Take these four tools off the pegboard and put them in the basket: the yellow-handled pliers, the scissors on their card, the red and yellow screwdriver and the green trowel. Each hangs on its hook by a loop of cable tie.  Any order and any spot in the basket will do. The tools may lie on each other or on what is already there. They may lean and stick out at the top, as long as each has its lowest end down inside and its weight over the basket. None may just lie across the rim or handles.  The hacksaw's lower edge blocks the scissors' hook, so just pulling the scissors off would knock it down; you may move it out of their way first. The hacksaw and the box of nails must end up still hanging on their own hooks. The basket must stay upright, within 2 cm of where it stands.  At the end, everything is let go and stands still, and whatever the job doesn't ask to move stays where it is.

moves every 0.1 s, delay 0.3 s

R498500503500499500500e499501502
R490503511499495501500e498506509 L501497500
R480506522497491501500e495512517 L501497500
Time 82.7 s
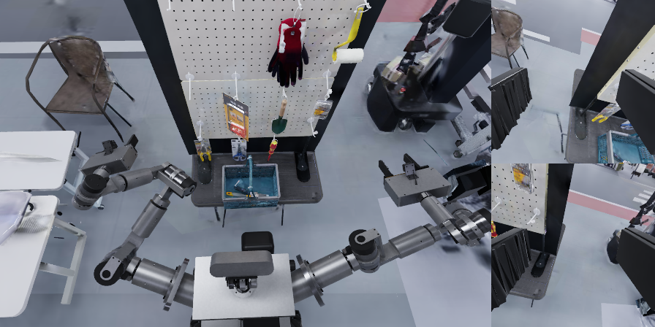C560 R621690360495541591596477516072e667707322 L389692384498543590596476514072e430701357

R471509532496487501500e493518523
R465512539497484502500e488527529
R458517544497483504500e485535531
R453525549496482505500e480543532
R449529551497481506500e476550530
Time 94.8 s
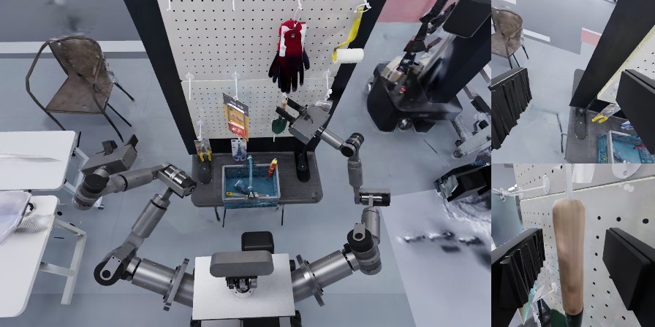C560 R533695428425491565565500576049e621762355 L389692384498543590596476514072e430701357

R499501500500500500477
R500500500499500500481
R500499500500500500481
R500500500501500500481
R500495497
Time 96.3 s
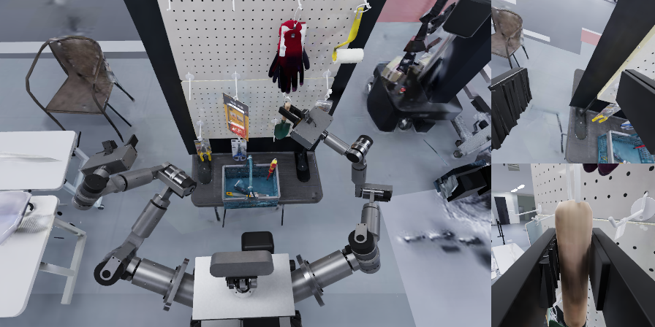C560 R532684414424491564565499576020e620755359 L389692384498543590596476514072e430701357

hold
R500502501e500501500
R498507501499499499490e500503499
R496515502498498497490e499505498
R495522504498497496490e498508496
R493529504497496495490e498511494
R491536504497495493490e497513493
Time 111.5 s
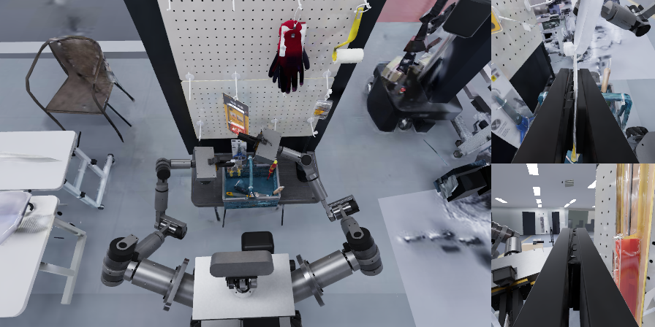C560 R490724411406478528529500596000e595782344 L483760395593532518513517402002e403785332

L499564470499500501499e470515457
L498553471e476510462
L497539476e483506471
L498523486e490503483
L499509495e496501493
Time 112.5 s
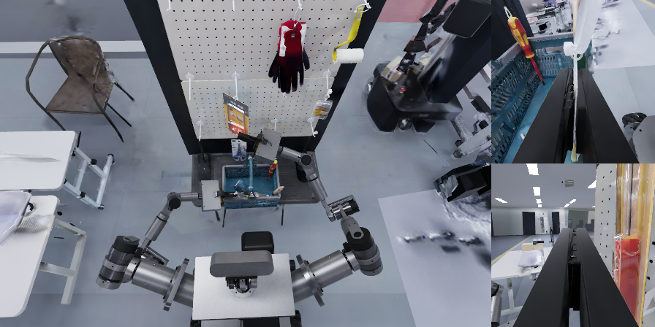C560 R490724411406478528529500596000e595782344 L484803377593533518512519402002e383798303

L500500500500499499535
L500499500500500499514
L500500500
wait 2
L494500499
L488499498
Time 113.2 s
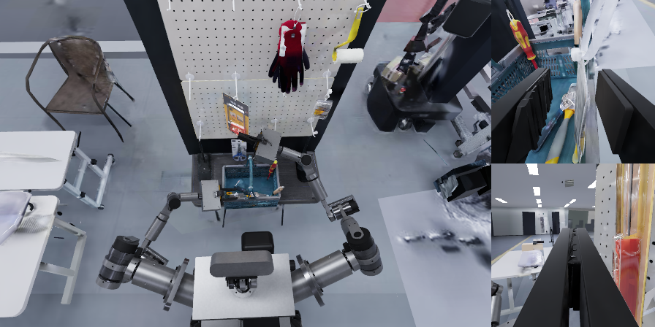C560 R490724411406478528529500596000e595782344 L484802377593532518513519403036e382798303

L487498498e480496502
L486498498e477495503
L486500497
L486500498
L486499498
L490499499
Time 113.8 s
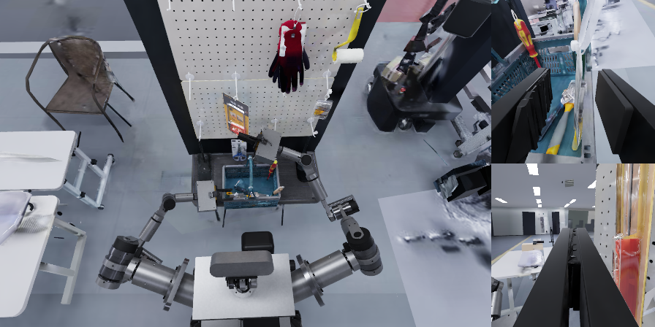C560 R490724411406478528529500596000e595782344 L479802376593532518513519403036e376797302

L498487520499496495500e497497510
L503475540498493490500e505497519
L504471545498492489500
L505471545499492488500
L504471545499492488500
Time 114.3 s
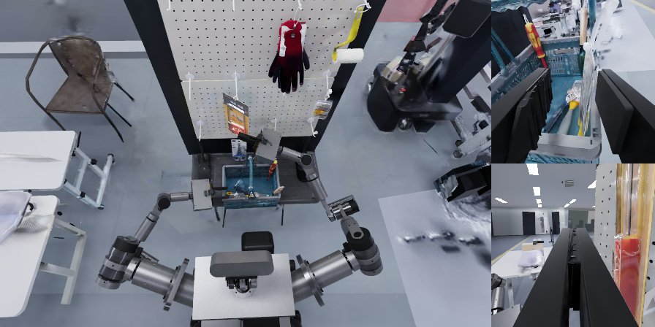C560 R490724411406478528529500596000e595782344 L474798381594527521517517403036e373796303

L504471546498492488500
L504470545498492488500
L505470545499492488500e512492523
L505470545499492488500e511490524
L504471545498492488500
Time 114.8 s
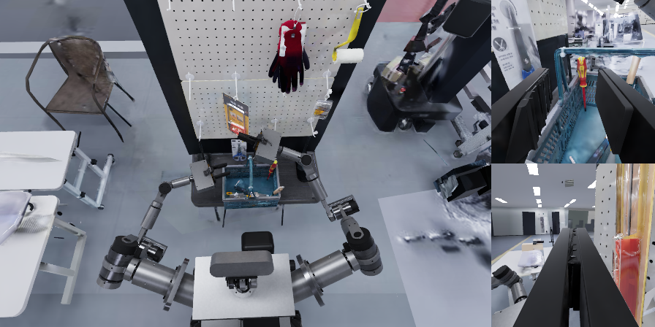C560 R490724411406478528529500596000e595782344 L475783406593507536535509407036e380795314

L503483524499496494500
L501495505
hold
hold
hold
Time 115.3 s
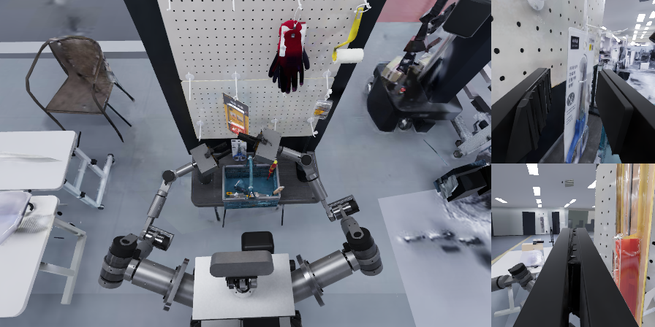C560 R490724411406478528529500596000e595782344 L476770426588491547548500412036e387791324

L510494504
L520487508
L527481510501501500493
L531478512501501500493
L518486507500500500468e504489515
L505495501500500500470e496496506
L501502498500501501495
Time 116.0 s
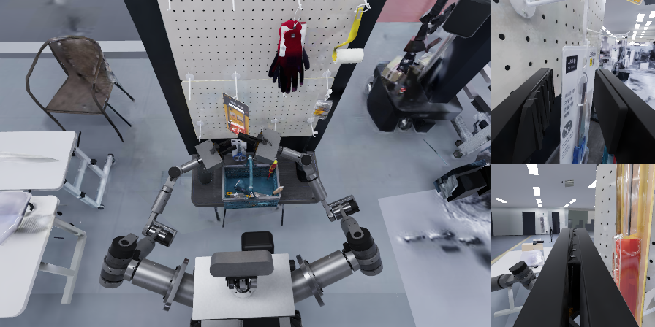C560 R490724411406478528529500596000e595782344 L484765429588491547547500412032e391788329

hold
hold
hold
hold
hold
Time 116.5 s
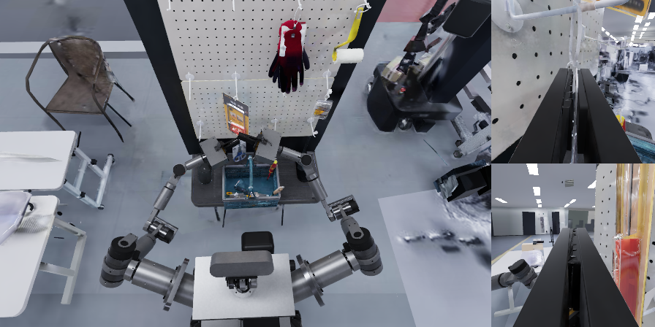C560 R490724411406478528529500596000e595782344 L488761430588491546546500411003e392786333

hold
hold
L500501510500497500498e503499501
L499501526500491500498e508497504
L499501527500490500498e509496505
L500501512500496500498e504498502
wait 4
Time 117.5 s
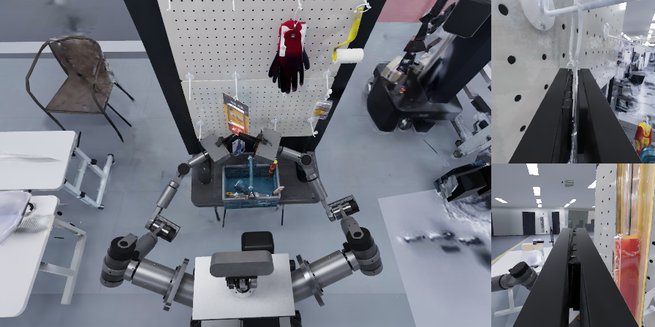C560 R490724411406478528529500596000e595782344 L488762439583491555555501417003e394785334

R500493510
R500487520501499500500
R499486522
R499486520
R500487517
R500489516
R500490515
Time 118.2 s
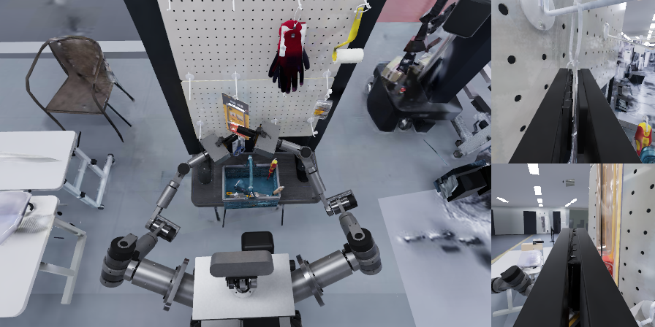C560 R489721419406479527528499596000e592777349 L488762439583491555555501417003e395784334

R499490513
R499490513
R500491513
R500491512
R499491512
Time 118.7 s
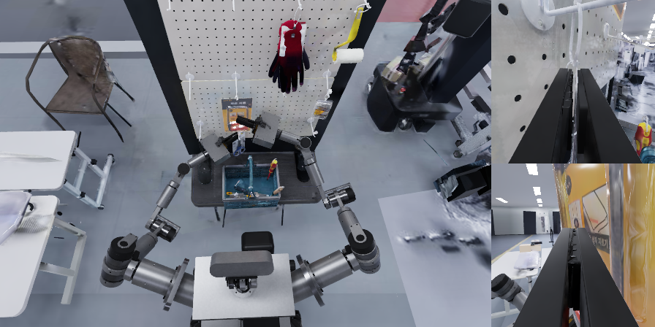C560 R489715427406479527528499596000e589770355 L488762439583491555555501417003e395784334

R500494507
R500498501
hold
hold
hold
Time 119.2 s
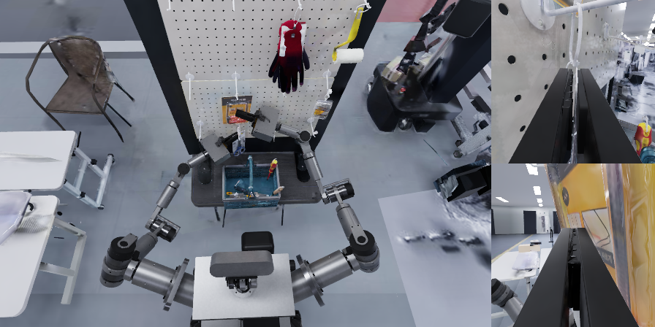C560 R488712432406479526527499596000e587765358 L488762439583491555555500417003e394784334

L500499494500502500498
L500498488500504500498
L500498486500504500498
L501498486500505500498
L501498486500505500498e488498502
L500498489500504500498e487498502
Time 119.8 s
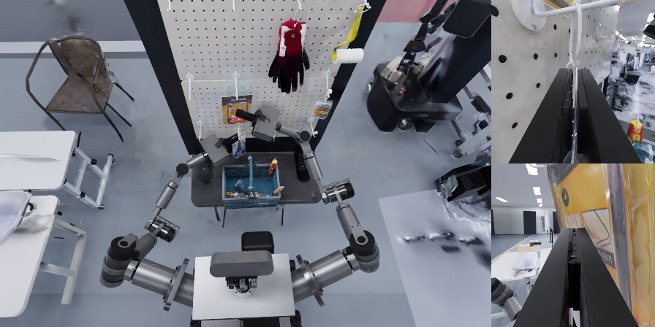C560 R488712432406479526527499596000e587765358 L488761436585491552552500415003e393785334

L500499489500502502498
L500496488
L500497486501500503498
L500497486500500503498
L500497488500500503498
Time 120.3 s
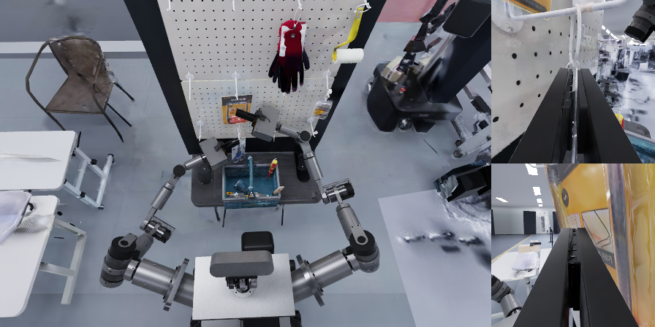C560 R488712432406479526527499596000e587765358 L488761429588493547547500412003e388785333

L500497489e490499499
L500498493501500502498
L498489481501500503498
L495477468500500503498
L496486480
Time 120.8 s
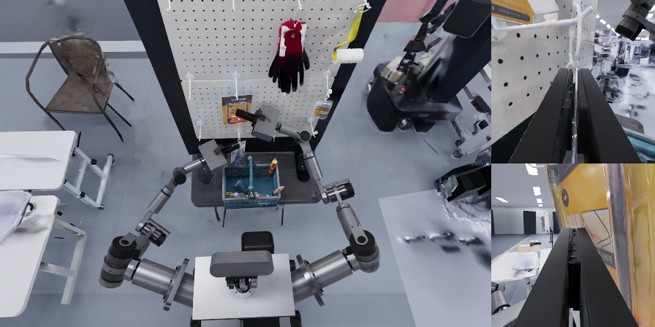C560 R488712432406479526527499596000e587765358 L488760423588497547547502412003e383786331

L499495495
hold
hold
hold
L499505499500502499498
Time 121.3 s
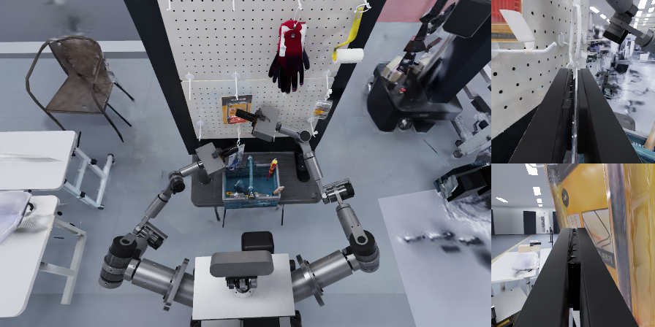C560 R488712432406479526527499596000e587765358 L487754414588500547547503412003e381787329

L498511498500504499498
L497515498499504499498
L496514498499504498498
L497513498499504498498
L497514499499503499498
L497513499499504499498
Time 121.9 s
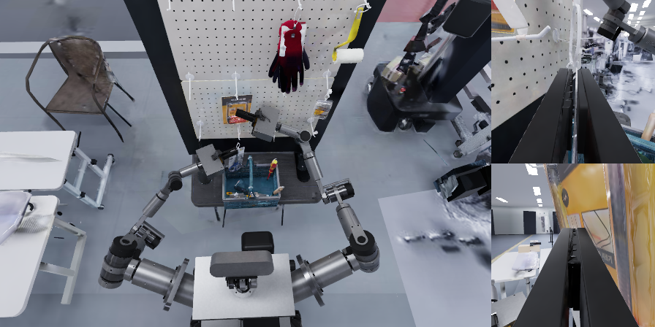C560 R488712432406479526527499596000e587765358 L487758413591498542542503409003e378786329

L497511499500503498498
L498512501499502499498
L499514501498503500498
L499514502498502500498
L499512503498502499498
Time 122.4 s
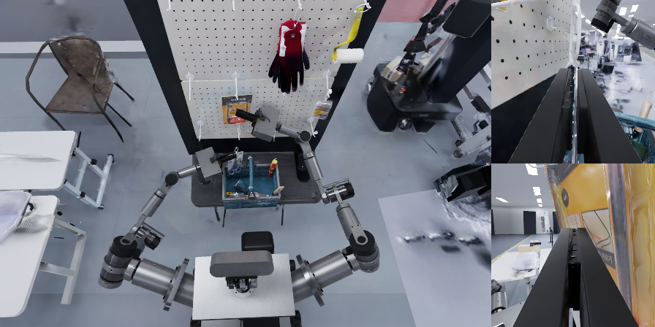C560 R488712432406479526527499596000e587765358 L485766412593496536536501407003e377787327

L500513502498502499498
L500513502498502499498
L499514502498503500498
L499510502
L500510502499501500498
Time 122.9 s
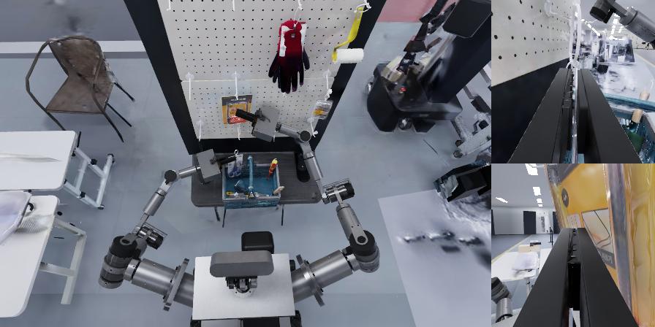C560 R488712432406479526527499596000e587765358 L484773413595496532532498405003e380788327

L501512503498502500498
L501513504
L500513505498501500498
L501513504498502500498
L501512504498502500498
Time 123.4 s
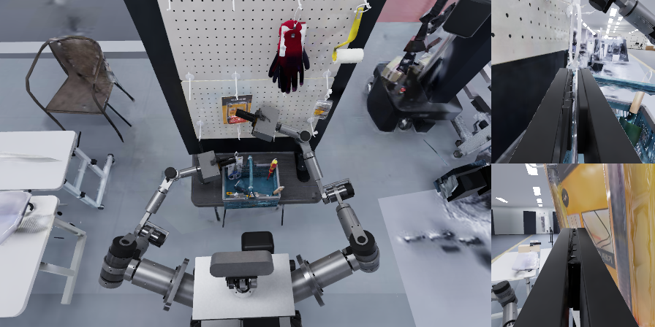C560 R488712432406479526527499596000e587765358 L484780415596497528528495404003e382787329

L501512504
L500511504498501500498
L500511503
L501512504498502500498
L501513503498502500498
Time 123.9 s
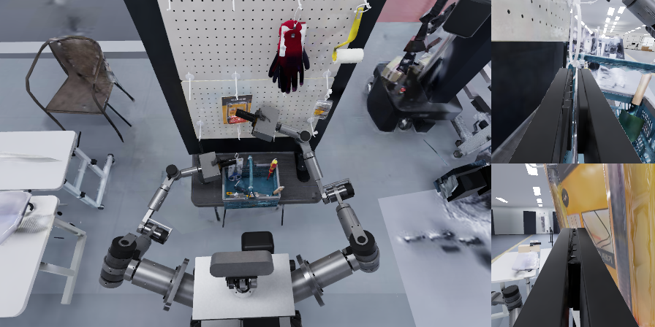C560 R488712432406479526527499596000e587765358 L484787417597499526525492404003e385786331

L501512505498501500498
L501512504498502500498
L500513504498502500498
L501513504498501500498
L501511504498501500498
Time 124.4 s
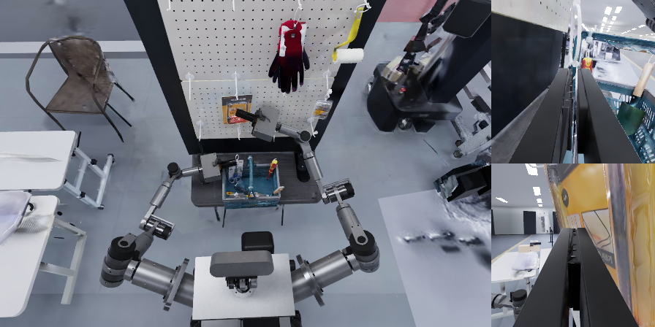C560 R488712432406479526527499596000e587765358 L484794418597500522522488403003e388784335

L500505502499501500534
L501500501500500499534
L500500501500500500513
hold
hold
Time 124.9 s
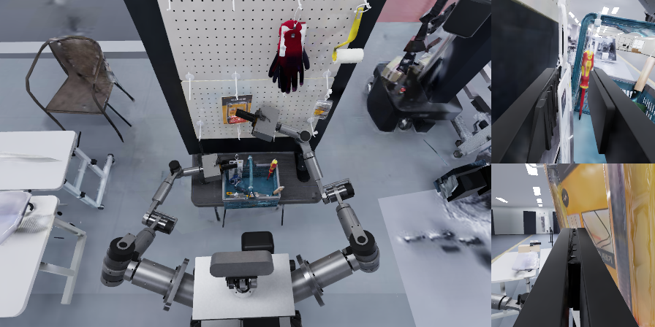C560 R488712432406479526527499596000e587765358 L485799420598499520520486403030e391781339

hold
L481487496
L462474493
L455472492
L454473494
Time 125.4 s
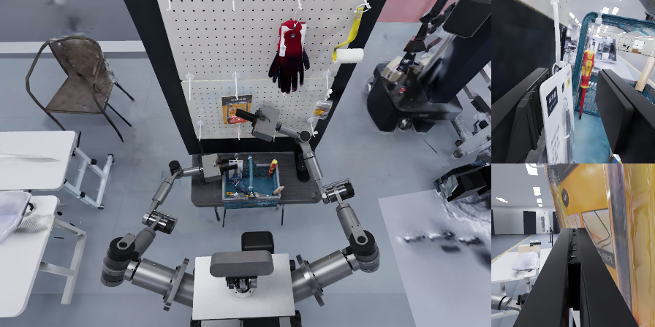C560 R488712432406479526527499596000e587765358 L484797419598499520519486403037e389781339

L475484496e474498494
L494498499e490498499
hold
hold
hold
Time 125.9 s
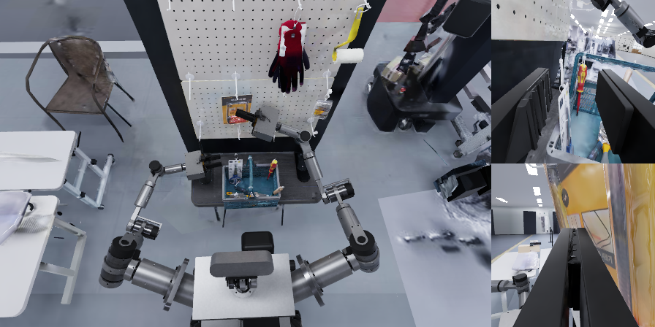C560 R488712432406479526527499596000e587766358 L465785416598499520520486403037e374783333

R501497495
R502494490
R502490484
R503487479
R505482471500500500522
R506477464500500500522
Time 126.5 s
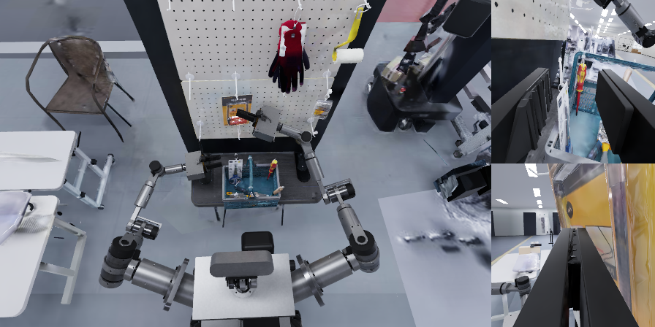C560 R489709429406478527527499596000e589766358 L466785416598499520520486403037e373783332

R506476460501500499527
R507475458501500499521
R504486477e504500499
R501497496e495503498
hold
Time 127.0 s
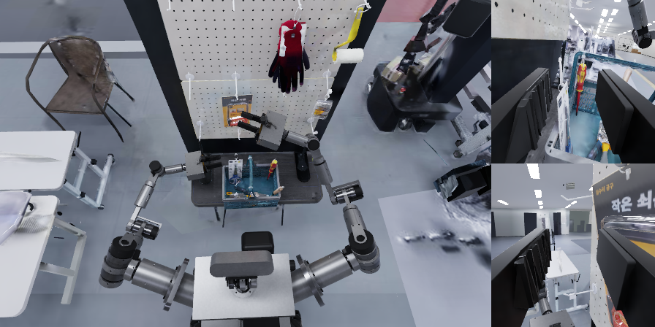C560 R493698411406479527527500596040e597767358 L466785416598499520520486403037e373783332

hold
hold
hold
hold
hold
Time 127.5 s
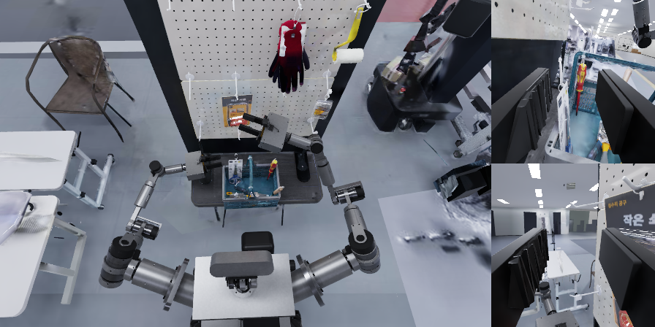C560 R494695408406479527528499596043e598767358 L466785416598499520520486403037e373783332

hold
hold
hold
hold
hold
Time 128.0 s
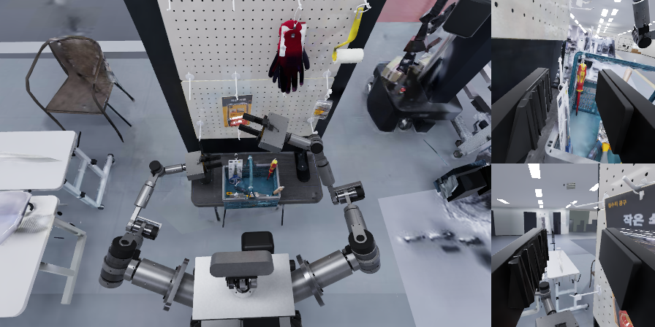C560 R494695408406479527528499596043e598767358 L466785416598499520520486403037e373783332

hold
hold
hold
hold
hold
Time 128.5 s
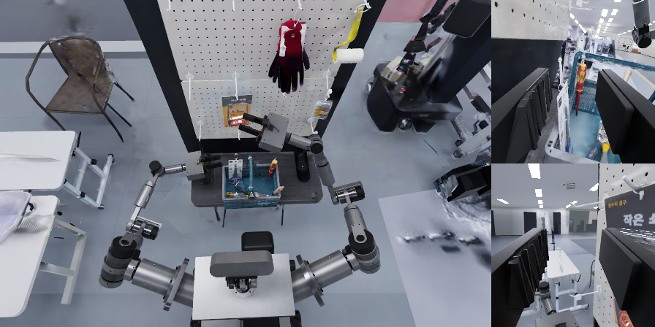C560 R494695408406479527528499596043e598767357 L466785416598499520520486403037e373783332

done
